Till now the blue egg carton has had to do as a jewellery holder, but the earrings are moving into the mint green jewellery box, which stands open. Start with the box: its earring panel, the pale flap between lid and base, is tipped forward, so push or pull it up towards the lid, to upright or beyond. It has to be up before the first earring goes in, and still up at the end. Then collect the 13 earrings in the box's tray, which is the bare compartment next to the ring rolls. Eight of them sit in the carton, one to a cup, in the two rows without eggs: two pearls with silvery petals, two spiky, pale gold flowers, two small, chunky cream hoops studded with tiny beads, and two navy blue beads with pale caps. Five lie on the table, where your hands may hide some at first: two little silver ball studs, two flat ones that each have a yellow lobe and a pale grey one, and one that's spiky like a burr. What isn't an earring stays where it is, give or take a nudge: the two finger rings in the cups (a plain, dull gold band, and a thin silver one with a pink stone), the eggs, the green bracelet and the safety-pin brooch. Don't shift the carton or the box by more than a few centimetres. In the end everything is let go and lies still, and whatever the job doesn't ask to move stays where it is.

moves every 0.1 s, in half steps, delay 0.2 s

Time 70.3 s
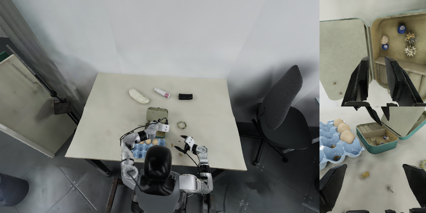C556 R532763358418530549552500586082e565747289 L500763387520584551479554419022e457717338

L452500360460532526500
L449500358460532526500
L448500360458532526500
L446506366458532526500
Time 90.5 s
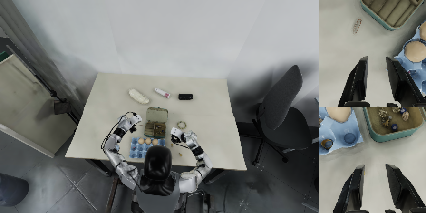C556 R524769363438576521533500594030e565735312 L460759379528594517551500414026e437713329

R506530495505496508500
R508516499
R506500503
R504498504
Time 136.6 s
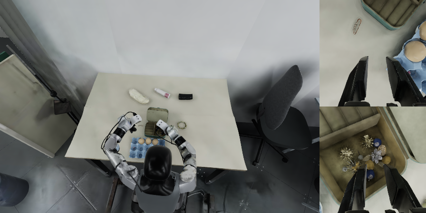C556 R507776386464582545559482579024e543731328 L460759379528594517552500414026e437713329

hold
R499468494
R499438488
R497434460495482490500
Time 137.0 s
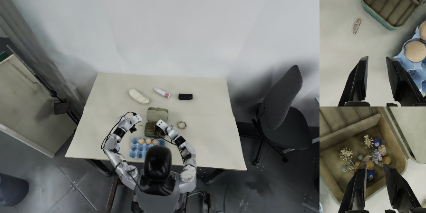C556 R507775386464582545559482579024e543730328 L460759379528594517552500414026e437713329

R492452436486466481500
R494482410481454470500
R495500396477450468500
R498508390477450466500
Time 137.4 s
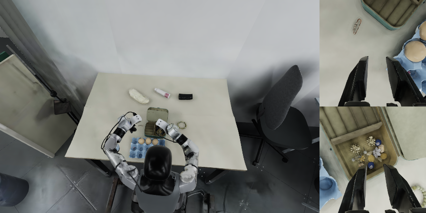C556 R507765380466585539548480585024e546724330 L460759379528594517552500414026e437713329

R498506390477450466500
R498506390477450464500
R503506391477450464500
R507508395477452464500
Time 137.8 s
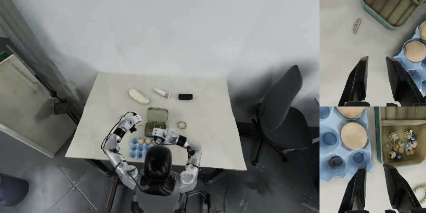C556 R506764363476595519515484598024e548717331 L460759379528594517552500414026e437713329

R507508395477452466500
R504516407481462472500
R505522419486472479500
R504518451491488489500
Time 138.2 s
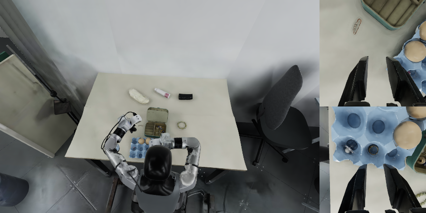C556 R506764346493600504483495598024e544711332 L460759379528594517552500414026e437713329

R504508480496498496500
R502504496
R500504496
R500504496
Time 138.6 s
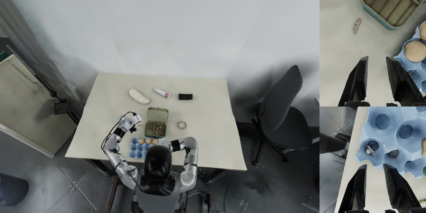C556 R506766338500600500474501596024e541711333 L460759379528594517552500414026e437713329

R500504496e500496500
R500504496e500494500
R500502496
hold
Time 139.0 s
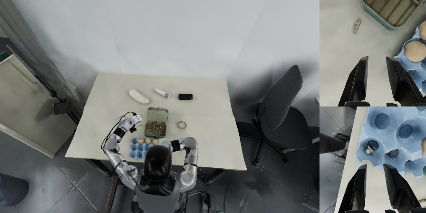C556 R507766338500600500474500596024e541711333 L460759379528594517552500414026e437713329

hold
hold
hold
hold
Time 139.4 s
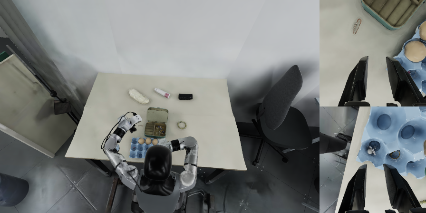C556 R507766338500600499474501596024e541710333 L460759379528594517552500414026e437713329

hold
hold
hold
hold
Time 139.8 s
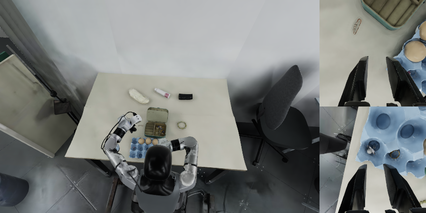C556 R507766338500600499475501597024e541710333 L460759379528594517552500414026e437713329

hold
R495518494493500489500
R491534491488500477500
R495542492488500477500
R502538500495502484500
R506532505499500492500
R504528502
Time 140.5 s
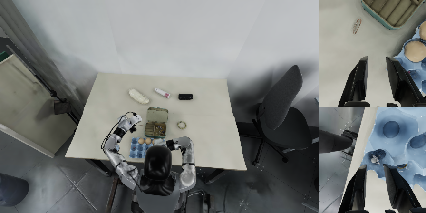C556 R505772336509599492475510596024e535712334 L460759379528594517552500414026e437713329

R506522503
R504520502
R502512502e496496500
R502510500e496492500
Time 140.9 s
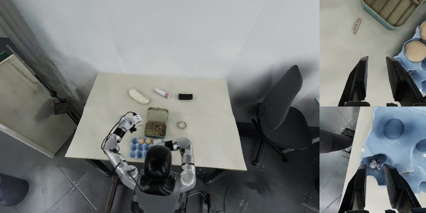C556 R505776336511599491475511596023e534714333 L460759379528594517552500414026e437713329

R502508498
R504508496
R504506498
R502506498
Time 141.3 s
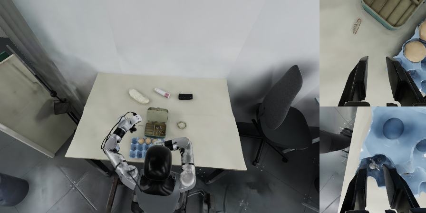C556 R505776337511599492476510596021e533713334 L460759379528594517552500414026e437713329

R502506496
R502506498
R502506498500498500494
R504506498500498498494
R502506496500498498489
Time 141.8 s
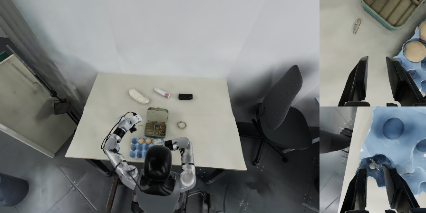C556 R505776337511599492475510596020e533713334 L460759379528594517552500414026e437713329

R504504496500500498490
R504502496500500498491
R500500500500500500494
R500500500500500500494
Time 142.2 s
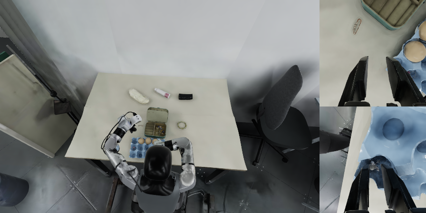C556 R505777337511599493475510596016e533714334 L460759379528594517552500414026e437713329

R500500500500500500504
hold
R500472500
R500444500
R501418506
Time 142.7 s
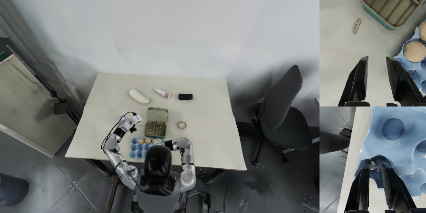C556 R505776337510599493476509597016e533712333 L460759379528594517552500414026e437713329

R499412510
R497436536507512515500
R493464557515524529500
R493486581519532538500e550506496
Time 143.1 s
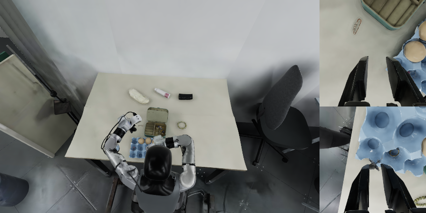C556 R505763340510599495477507597016e535704333 L460759379528594517552500414026e437713329

R488492597525532538500e540512495
R487496604526534540500
R487496604526534540500
R487492608528534540500
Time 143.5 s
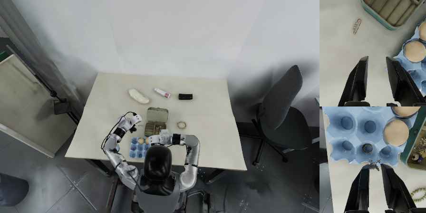C556 R505761353489599505495494600016e543704332 L460759379528594517552500414026e437713329

R490490611529534538500
R490508597525528532500
R493524583520522524500
R493542555513510515500
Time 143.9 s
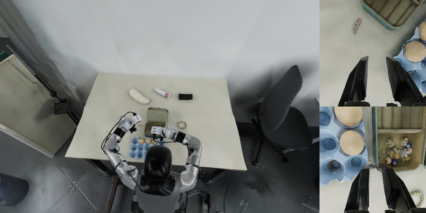C556 R504763369470593522519483597016e546711332 L460759379528594517552500414026e437713329

R495548537510504505500
R498540518508500501500
R499530510506498497500
R499512506
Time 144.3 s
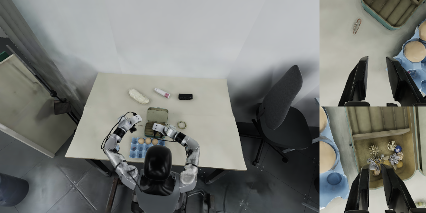C556 R503771377464588530529480594016e545718332 L460759379528594517552500414026e437713329

R496502504
hold
hold
hold
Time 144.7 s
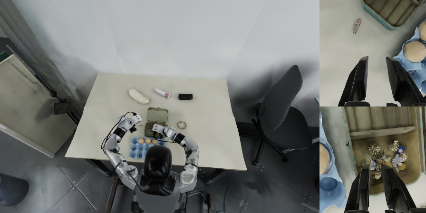C556 R503774378464588531529479594016e544720331 L460759379528594517552500414026e437713329

hold
hold
hold
hold
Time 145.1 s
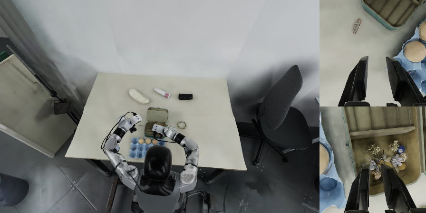C556 R503774378464588531528478594016e544720331 L460759379528594517552500414026e437713329

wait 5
R500500500500500502514
R500500500500500502508
hold
hold
hold
